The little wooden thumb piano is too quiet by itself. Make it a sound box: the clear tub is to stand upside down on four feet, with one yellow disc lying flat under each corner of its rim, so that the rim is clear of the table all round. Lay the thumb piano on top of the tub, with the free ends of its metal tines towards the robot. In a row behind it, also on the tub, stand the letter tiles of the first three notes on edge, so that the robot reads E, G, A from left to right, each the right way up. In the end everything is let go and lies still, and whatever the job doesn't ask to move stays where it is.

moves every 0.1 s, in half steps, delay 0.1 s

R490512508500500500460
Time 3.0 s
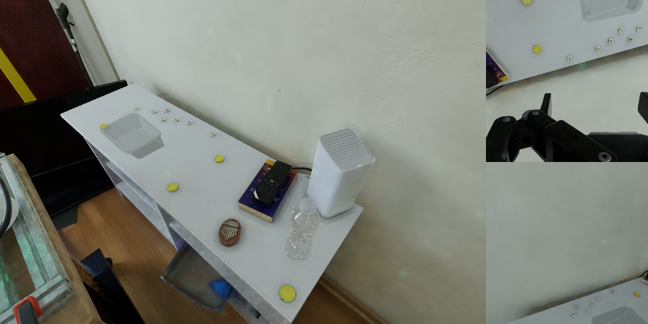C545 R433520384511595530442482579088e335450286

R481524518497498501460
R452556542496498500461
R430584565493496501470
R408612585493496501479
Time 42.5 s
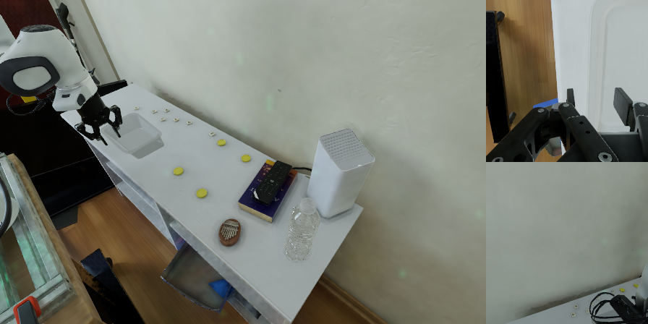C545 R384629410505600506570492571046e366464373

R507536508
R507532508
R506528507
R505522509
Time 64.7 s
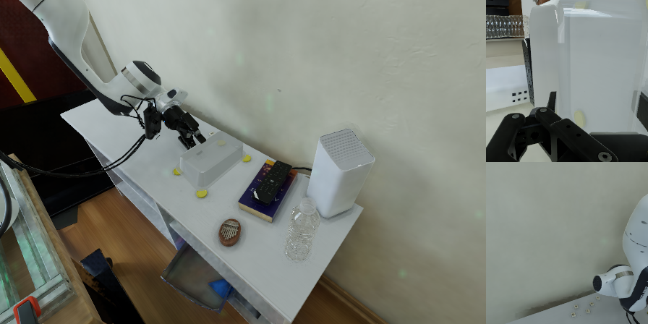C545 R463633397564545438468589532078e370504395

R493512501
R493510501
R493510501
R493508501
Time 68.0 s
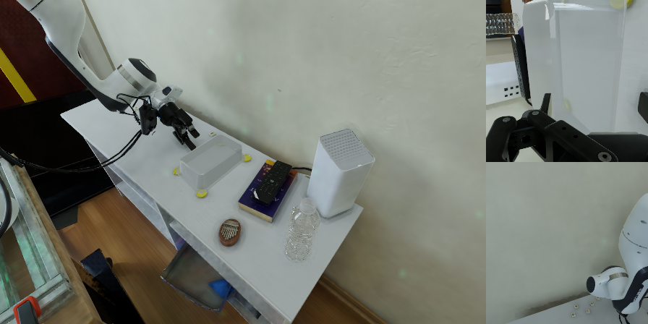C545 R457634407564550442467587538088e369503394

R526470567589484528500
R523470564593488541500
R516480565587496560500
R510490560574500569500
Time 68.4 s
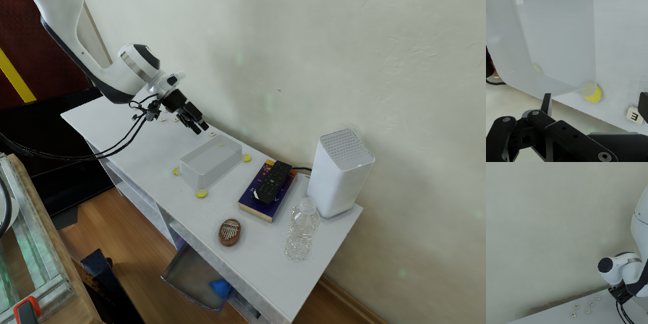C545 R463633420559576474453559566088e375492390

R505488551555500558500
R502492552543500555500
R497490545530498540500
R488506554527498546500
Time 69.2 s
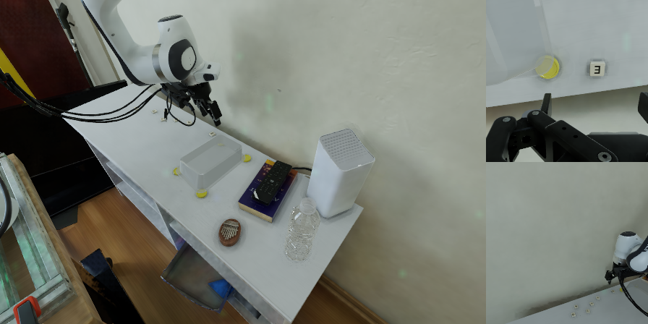C545 R468631432516598506441505581088e414483366

R481556509501496512500
R482548505499496506500
R482536505
R485526504
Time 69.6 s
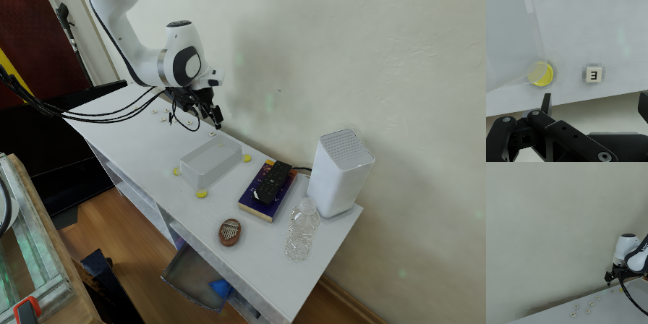C545 R467635433511599508441500581088e418486364

R488522501
R489520499
R487522499
R487520499
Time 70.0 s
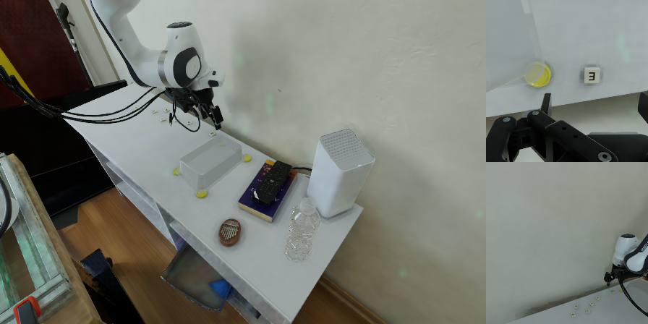C545 R467635434511599508440500580088e418487364

R491514500
R497508503
hold
R501498503
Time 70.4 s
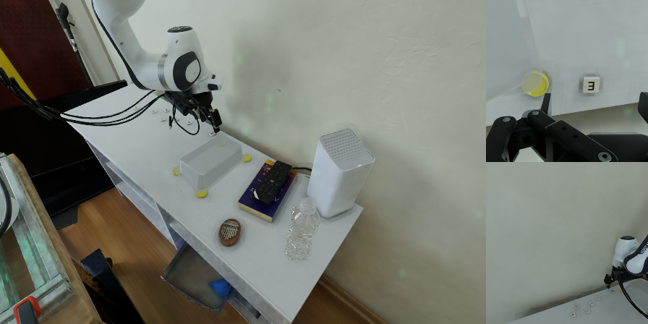C545 R465638433510599507440500580088e419488365

hold
hold
hold
R502498496
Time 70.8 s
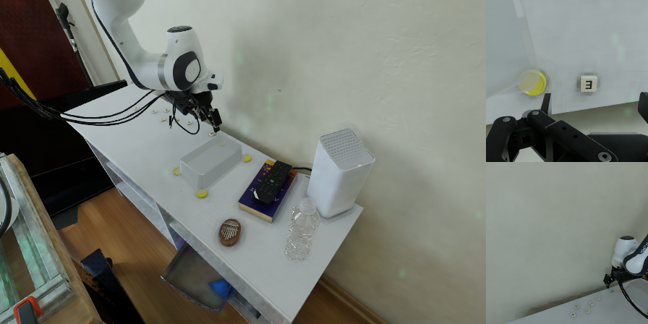C545 R465638434510599508440500580088e419489365

R502498496
R502498496
hold
hold
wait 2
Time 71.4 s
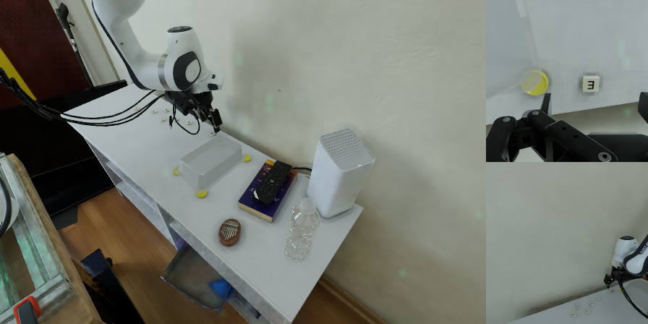C545 R466638433510599507440500580088e418489365

R500508500503500499460
R498516499503500499460
R496522498502498501460
R495528497500498500460
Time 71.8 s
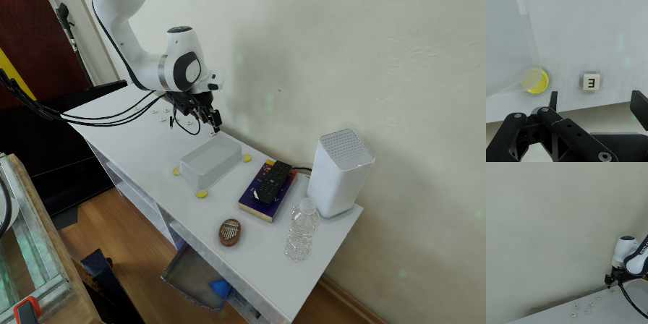C545 R466638434511599508439500580076e418489365

R496530500500498500466
R499530502500498500475
R501524503502498501484
R504522506502500501493
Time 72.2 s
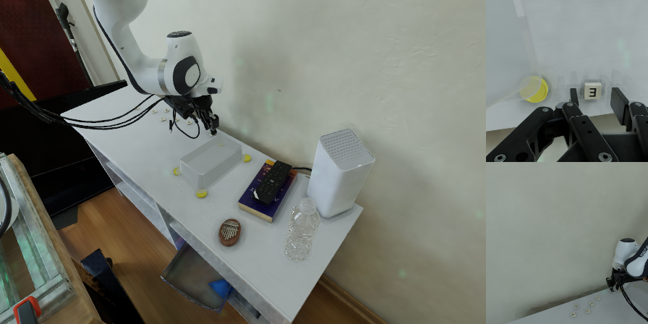C545 R465641433510599507439500579036e418490366

R506522507
R506520507
R506518507
R504516506
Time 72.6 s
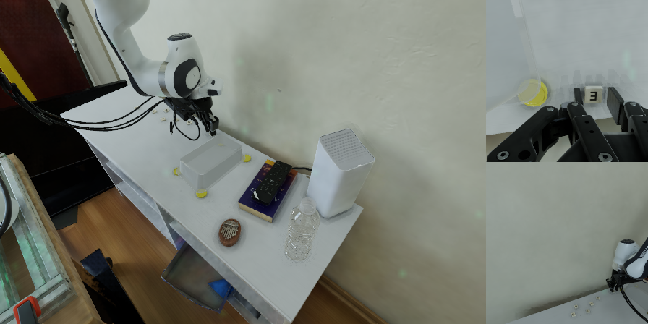C545 R465642433510599507439500579032e419491366

R504514506
R504512506
R503508503
R502504501
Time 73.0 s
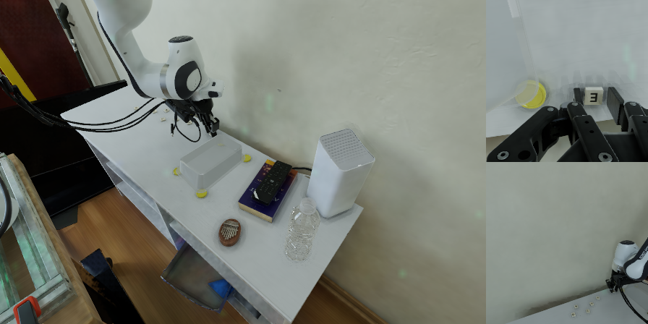C545 R465644433510599508439500579032e419493367

hold
hold
hold
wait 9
R497496501
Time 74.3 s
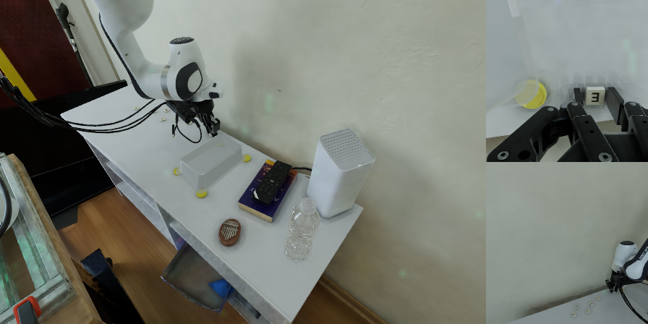C545 R466645433510599508439500579032e420494367

R497496501500500500467
R497496501500500500467
R497498501500500500470
R497498501500500500479
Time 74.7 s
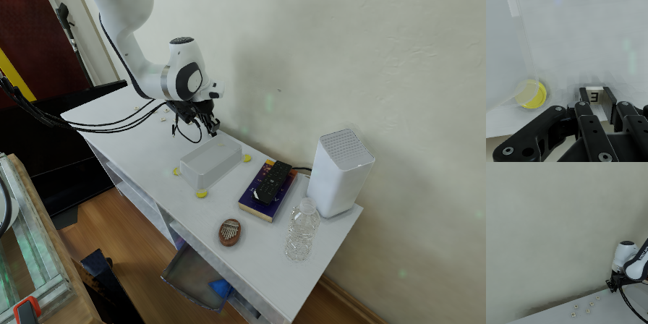C545 R466645433510599508439500579021e420494367

R498486499500500500482
R498476499500500500482
R493462497500508500482
R486452491499516502490
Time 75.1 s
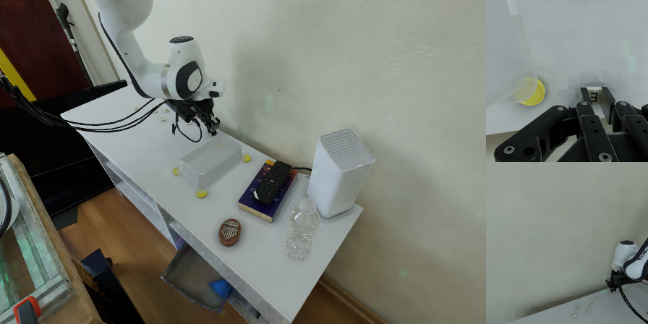C545 R466643434511599509439499579018e419493367

R461454484497542503490
R436460477496566505490
R409472469494588504490
R392478466494602504490
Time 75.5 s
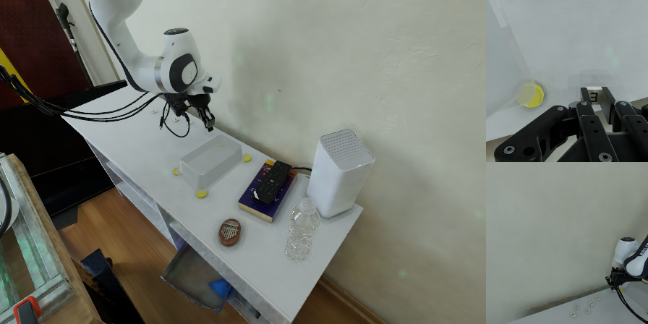C545 R464639434511599509451498587018e417488367

R387486463494610499490
R392488463496614498490
R413498464497600497490
R431506468498586495490
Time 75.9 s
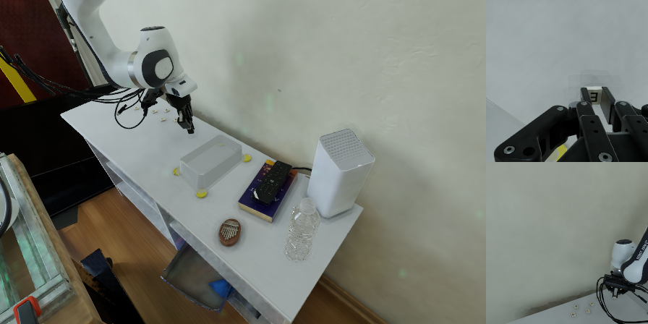C545 R445638430510599499505500600018e401482375

R463516474498560495490
R486522483500540496490
R502526490500524496490
R511530494500514496490
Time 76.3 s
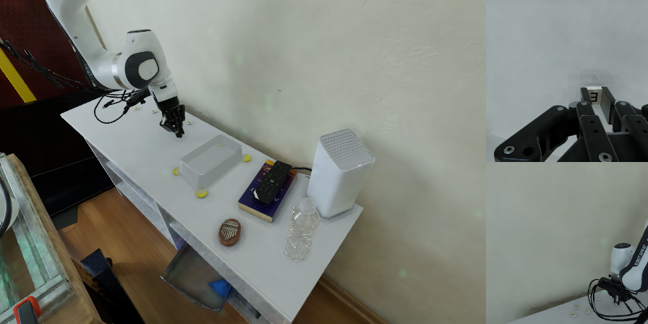C545 R437640427511599495532501595018e393481379

R512528499500510496490
R509524504500508496490
R507516508502508496490
R508512510502506496490
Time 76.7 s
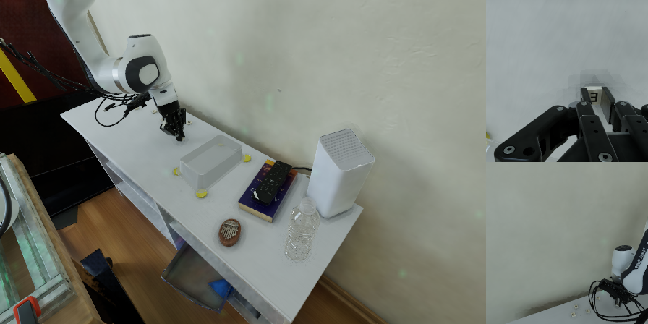C545 R437643425511599495535501594018e394483380

R508510510502506496490
R508510510500506496490
R507510508500504496490
R506508507
